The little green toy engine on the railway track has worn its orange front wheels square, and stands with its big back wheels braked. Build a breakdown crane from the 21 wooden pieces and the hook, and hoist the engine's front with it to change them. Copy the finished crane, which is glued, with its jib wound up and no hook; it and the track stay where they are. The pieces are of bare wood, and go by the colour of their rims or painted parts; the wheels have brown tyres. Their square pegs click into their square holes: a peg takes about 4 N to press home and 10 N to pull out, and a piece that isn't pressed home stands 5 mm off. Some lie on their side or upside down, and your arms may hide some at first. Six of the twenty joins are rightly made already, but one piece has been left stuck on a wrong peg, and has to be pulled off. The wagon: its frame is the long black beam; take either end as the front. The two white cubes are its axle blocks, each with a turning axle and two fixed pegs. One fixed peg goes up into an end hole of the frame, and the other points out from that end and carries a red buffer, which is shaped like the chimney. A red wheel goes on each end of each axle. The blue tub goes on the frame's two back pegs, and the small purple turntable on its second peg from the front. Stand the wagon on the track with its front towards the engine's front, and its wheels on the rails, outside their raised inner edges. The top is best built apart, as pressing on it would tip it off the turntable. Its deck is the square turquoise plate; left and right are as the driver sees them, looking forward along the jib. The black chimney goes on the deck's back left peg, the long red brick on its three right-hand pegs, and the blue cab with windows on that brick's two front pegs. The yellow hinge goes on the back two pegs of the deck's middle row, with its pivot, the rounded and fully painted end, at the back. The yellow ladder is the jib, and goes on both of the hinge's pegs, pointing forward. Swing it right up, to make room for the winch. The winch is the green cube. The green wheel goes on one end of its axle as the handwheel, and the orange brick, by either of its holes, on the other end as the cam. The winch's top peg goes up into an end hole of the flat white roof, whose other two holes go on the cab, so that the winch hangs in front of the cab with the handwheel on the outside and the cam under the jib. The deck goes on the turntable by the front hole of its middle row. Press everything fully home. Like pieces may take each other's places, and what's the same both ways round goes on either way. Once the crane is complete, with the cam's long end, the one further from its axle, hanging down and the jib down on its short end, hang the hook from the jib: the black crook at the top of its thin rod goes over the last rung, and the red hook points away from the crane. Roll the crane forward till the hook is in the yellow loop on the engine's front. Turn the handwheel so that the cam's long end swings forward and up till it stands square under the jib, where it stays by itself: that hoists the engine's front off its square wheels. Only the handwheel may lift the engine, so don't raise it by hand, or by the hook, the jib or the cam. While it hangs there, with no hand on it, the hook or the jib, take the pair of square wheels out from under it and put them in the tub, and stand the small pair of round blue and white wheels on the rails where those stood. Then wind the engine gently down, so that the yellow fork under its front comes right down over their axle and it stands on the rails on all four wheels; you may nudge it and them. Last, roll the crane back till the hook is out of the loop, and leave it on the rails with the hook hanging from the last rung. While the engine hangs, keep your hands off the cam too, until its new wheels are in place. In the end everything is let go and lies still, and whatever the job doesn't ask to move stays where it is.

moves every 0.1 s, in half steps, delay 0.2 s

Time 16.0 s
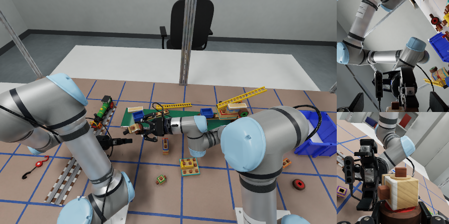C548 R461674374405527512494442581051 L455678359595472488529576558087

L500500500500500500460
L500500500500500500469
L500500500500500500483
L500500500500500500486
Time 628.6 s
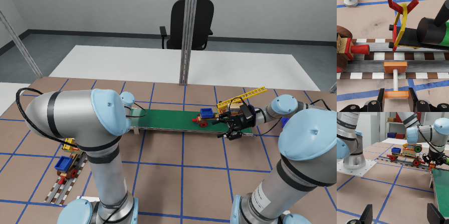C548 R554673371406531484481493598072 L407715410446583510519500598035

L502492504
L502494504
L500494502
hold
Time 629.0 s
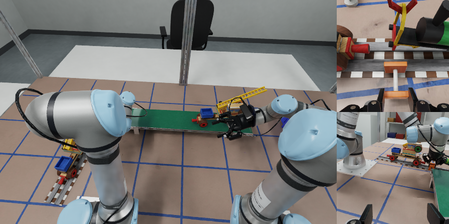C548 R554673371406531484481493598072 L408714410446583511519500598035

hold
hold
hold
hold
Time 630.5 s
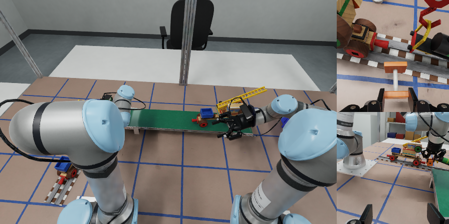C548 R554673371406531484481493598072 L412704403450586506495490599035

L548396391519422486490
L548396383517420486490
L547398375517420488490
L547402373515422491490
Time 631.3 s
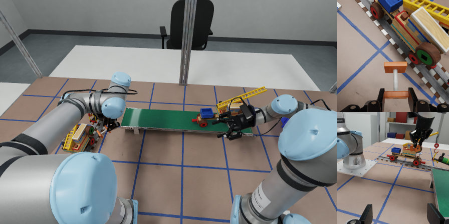C548 R554673371406531484481493598072 L423680378461591491436480574035

L526450415504456500490
L518464438504468500490
L512476459502480500490
L508486477502488500490
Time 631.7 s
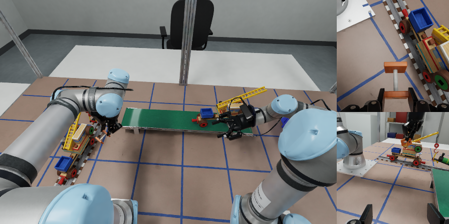C548 R554673371406531484481493598072 L427672365464592485421479557035

L505494488
L503498494
hold
hold
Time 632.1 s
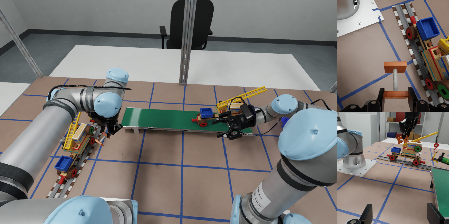C548 R554673371406531484481493598072 L428670362465592483417478551035

L498502498500496500490
L491506495502488498490
L479512488504474496490
L462518479505456493490
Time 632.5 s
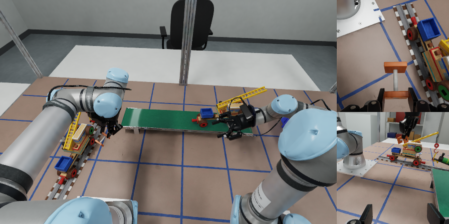C548 R554673371406531484481493598072 L428669361466592483417478551035

L449526470507436489490
L436532462511416487490
L428538454513398485490
L423542449515382485490
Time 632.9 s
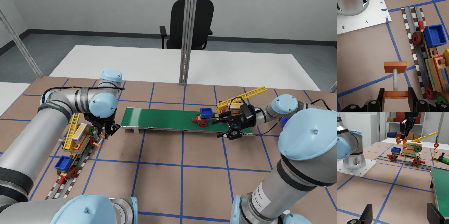C548 R554673371406531484481493598072 L424671359471594480409479536035

L421546445514366483490
L421548443514352483490
L423548443514342481490
L425548445514332481490
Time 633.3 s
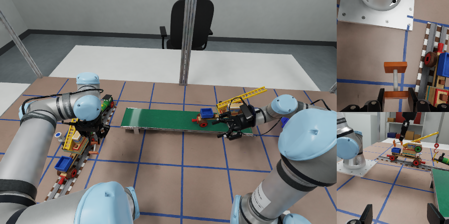C548 R554673371406531484481493598072 L415676353488596476402485490035

L427546450514326479490
L428544456514320479490
L426542462514318477490
L425538469514316475490
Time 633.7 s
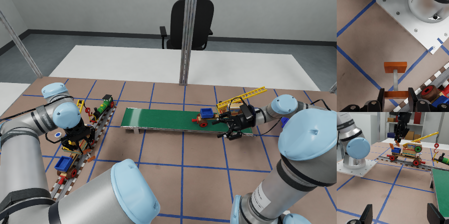C548 R554673371406531484481493598072 L406682347511598482430495429035

L421536475514318473490
L418532479516322472490
L412528484515328470490
L410522486517338470490
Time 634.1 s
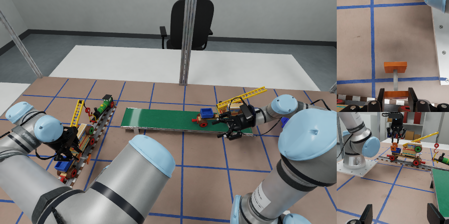C548 R554673371406531484481493598072 L397686343527596503499504400035

L408518484517348470490
L408514484518360472490
L412512482518372472490
L418510481518388476490
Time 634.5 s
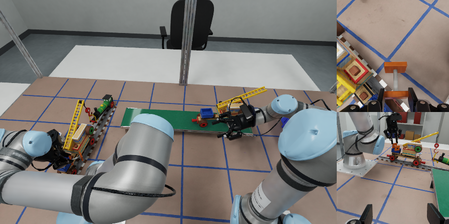C548 R554673371406531484481493598072 L387689341527592529563506423035

L428508482516406478490
L440506483514426483490
L457504486511446489490
L471502491507466493490
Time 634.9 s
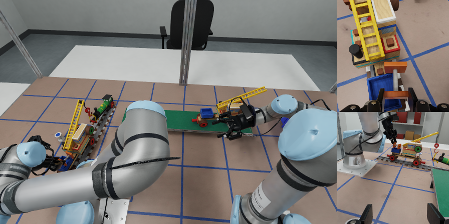C548 R554673371406531484481493598072 L377690339518587547592502462035

L483502493504480496490
L492502497502490498490
L496502498
hold
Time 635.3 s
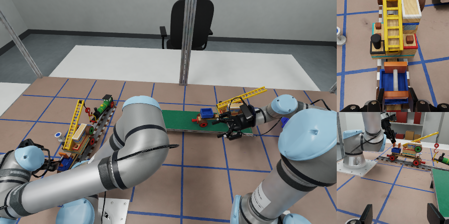C548 R554673371406531484481493598072 L373690338512584553598499478035

hold
hold
hold
hold
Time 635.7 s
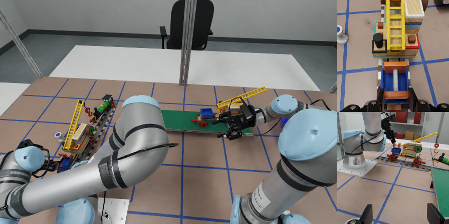C548 R554673371406531484481493598072 L373691338512584553598499480035

L500506500
L500512500502502500490
L500516500
L500518500
L500520500
L500522500
L500528500
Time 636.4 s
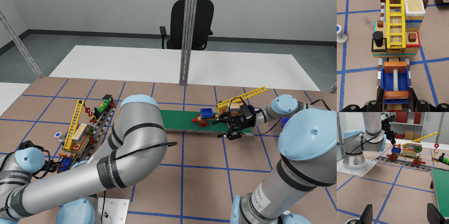C548 R554673371406531484481493598072 L372692338512584553598499480035

L500532500
L500530500
L500526500
L500520500
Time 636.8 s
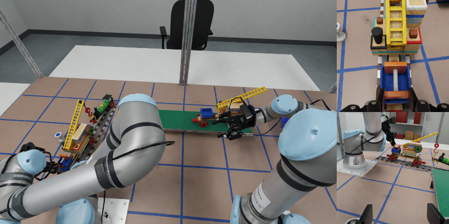C548 R554673371406531484481493598072 L372695338512584554598499479035

L500514500
L500510500500500500519
L500506500500500500519
L500504500500500500519
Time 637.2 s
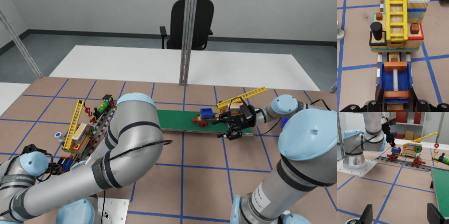C548 R554673371406531484481493598072 L372698337512584554598499479035

L500502500500500500519
L500500500500500500518
hold
hold
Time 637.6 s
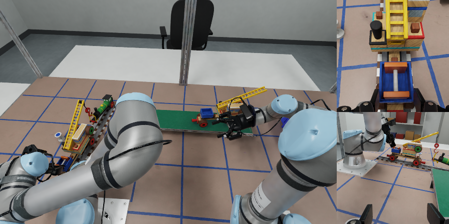C548 R554673371406531484481493598072 L372699337512584554598499479052

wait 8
L500498500
L500496500
L500484500
L500472500
L500462500
L500460500
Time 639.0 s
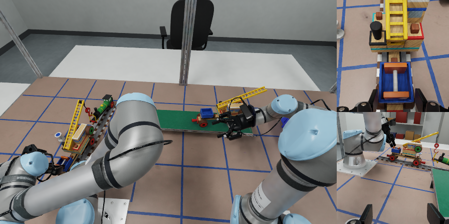C548 R554673371406531484481493598072 L372698338512584554598499479054

L500456500500500500512
L500456500500500500512
L500456500500500500512
L500466500500500500512
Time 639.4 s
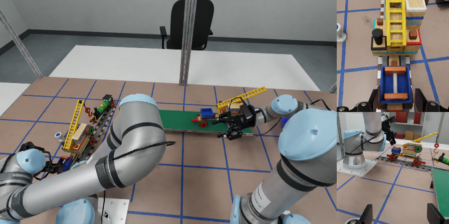C548 R554673371406531484481493598072 L372693338512584554598499480054

L500478500500500500505
L500488500
L500494500
hold
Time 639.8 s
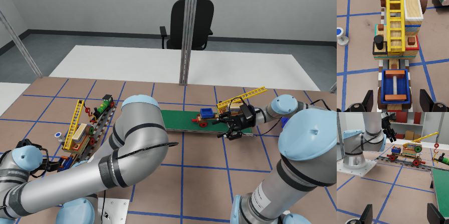C548 R554673371406531484481493598072 L372689338512584554598499480066

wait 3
L502500498498502498500
L500496496491504495500
L497490492483508488500
L491484489470514481500
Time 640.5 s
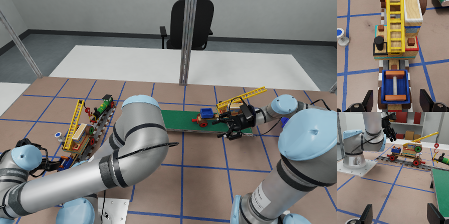C548 R554673371406531484481493598072 L372688337512584553598499479066

L477480488456518478500
L457480494442522477500
L432486506430524480500
L404496531421524489500
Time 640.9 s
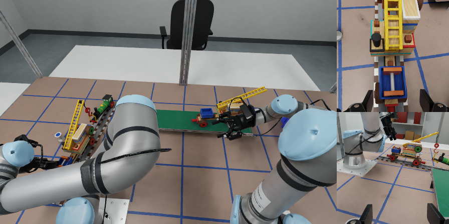C548 R554673371406531484481493598072 L372686336520588543596490475066

L381510565414526500500
L365528609411526514500
L363546655412526528500
L371564698419524541500
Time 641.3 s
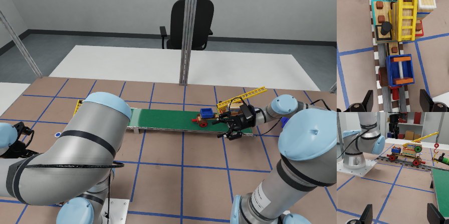C548 R554673371406531484481493598072 L362685338530595512592475471066

L407556669441520535500
L427566691450518543500
L450574705458518548500
L470582722463518552500
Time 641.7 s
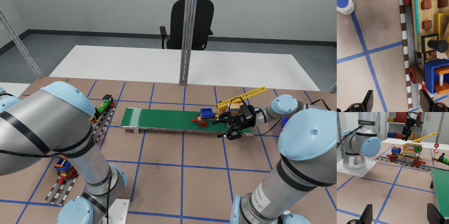C548 R554673371406531484481493598072 L346691357517596477592476470066

L488584722471518553500
L504578698478516548500
L512562654485514537500
L513542601492508525500
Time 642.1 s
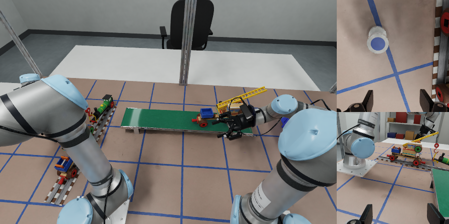C548 R554673371406531484481493598072 L341700382496592461593490466066

L509526559495506514500
L507514532499502508500
L503508514
L503504506
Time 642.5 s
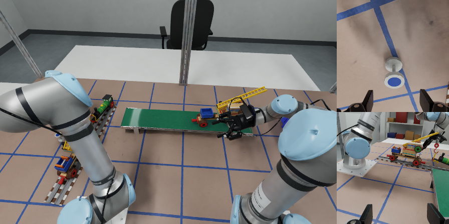C548 R554673371406531484481493598072 L342705396483589457592500462066

L500502504
hold
hold
hold
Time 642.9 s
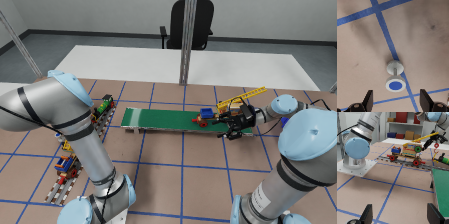C548 R554673371406531484481493598072 L343706398481588457592501462066

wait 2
L497510494500500498490
L495522488500502498490
L495526486500502498490
L494534480
L494538478
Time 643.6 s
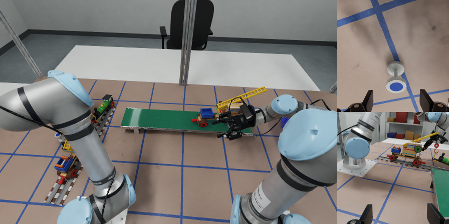C548 R554673371406531484481493598072 L342707398481588457592501461063

L494534480
L494536480
L492534481
L492534481
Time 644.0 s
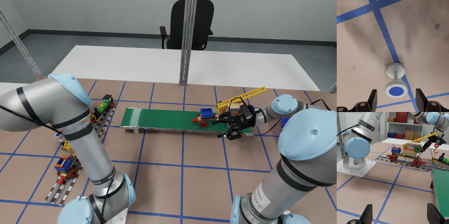C548 R554673371406531484481493598072 L342711396481589457592500461056

L495528484
L497524486
L497522488
L497518488
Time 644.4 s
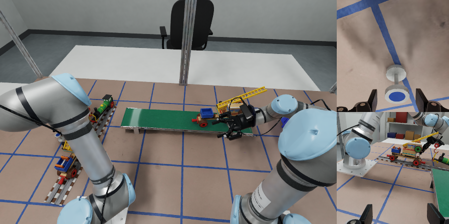C548 R554673371406531484481493598072 L341714394481589457592500461056

L497514490
L497510492498500500460
L499506494498500500460
L499504494498500500460
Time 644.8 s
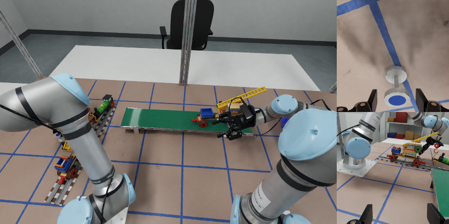C548 R554673371406531484481493598072 L340716393481589457592500461056

L500504496
L502502496500500500460
L502502496500500500464
L502502498500500500464
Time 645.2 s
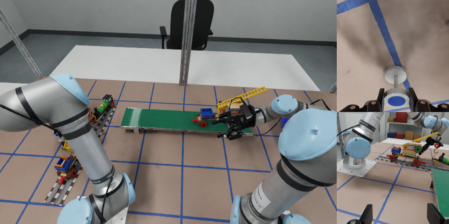C548 R554673371406531484481493598072 L340717393481588457592500461036

L502502498500500500464
hold
hold
hold
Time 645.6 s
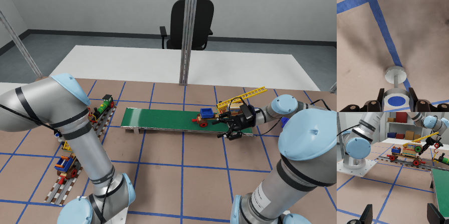C548 R554673371406531484481493598072 L340717392481588457592501461036

hold
L502498498
L502492498
L502480498
L502468500
L500468502
L498460504
L498456504
L498462502
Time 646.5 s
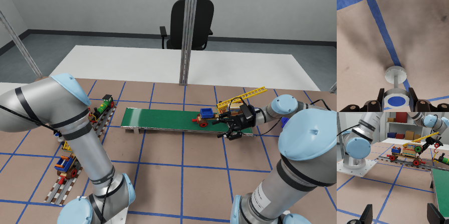C548 R554673371406531484481493598072 L341715392481588456592500461036

L498470502
L498480502
L498486502
L498490504
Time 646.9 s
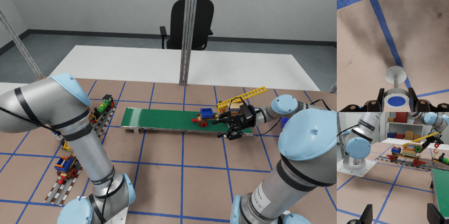C548 R554673371406531484481493598072 L341711392481588456592500461036

L498492504
L498496502
hold
hold
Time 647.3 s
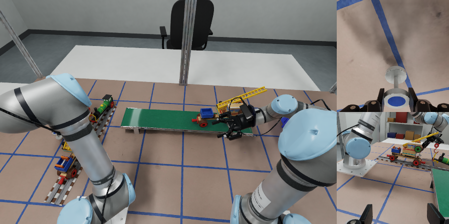C548 R554673371406531484481493598072 L341710392481588457592500461036

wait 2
L502502502500502496490
L507504505497506488490
L511506511496514476490
L518508516493524463490
L524508522491532447490
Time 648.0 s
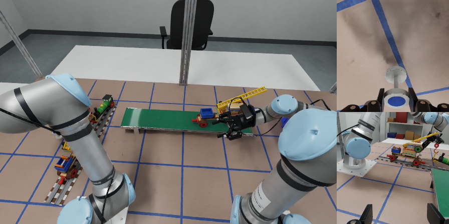C548 R554673371406531484481493598072 L341709392482588457592499460036

L533504527492540434490
L539500533495546424490
L543494536499550418490
L548486538504552413490
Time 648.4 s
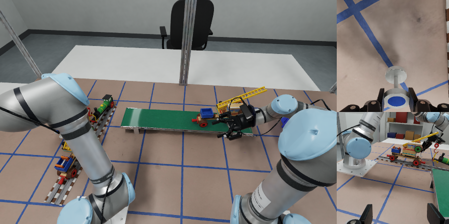C548 R554673371406531484481493598072 L343710395494589456584480449036

L550480538508550413490
L548474538512546415490
L545470536517542420490
L541470534518536430490
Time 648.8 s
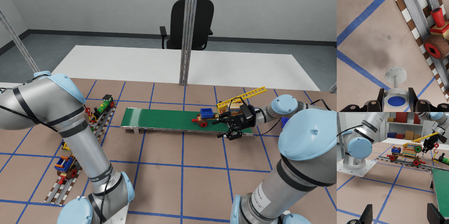C548 R554673371406531484481493598072 L349709399516588455560455434036

L533472529517528442490
L524478522512520457490
L515486515508512473490
L509492507505506484490
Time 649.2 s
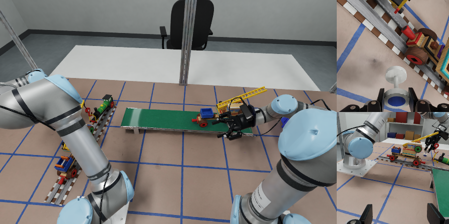C548 R554673371406531484481493598072 L353705404535583457533446423036

L504498504501504492490
hold
hold
L504504500502502496490
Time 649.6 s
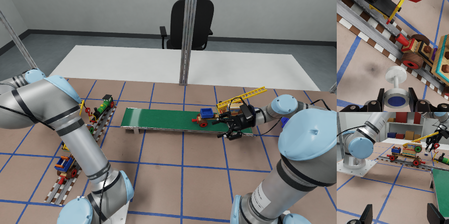C548 R554673371406531484481493598072 L355703405541581458525445420036

L508510503505504489490
L517516507508508479490
L527526512515512467490
L536534517522518454490
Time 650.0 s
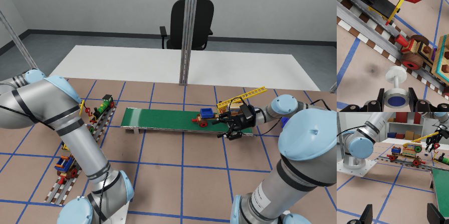C548 R554673371406531484481493598072 L355704405542580458523445419036

L542540524529520443490
L547542530536522434490
L549544536544520430490
L548542540550518429490
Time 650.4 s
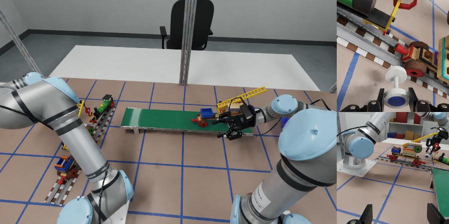C548 R554673371406531484481493598072 L359707407553575461508449414036

L544540544554514431490
L538536545554510435490
L532532545553508441490
L526528542548504449490
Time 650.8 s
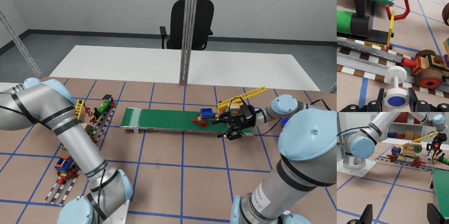C548 R554673371406531484481493598072 L365712411571563469488468406036

L519524536541502460490
L512518527532500471490
L508512517520498482490
L505506510511498491490
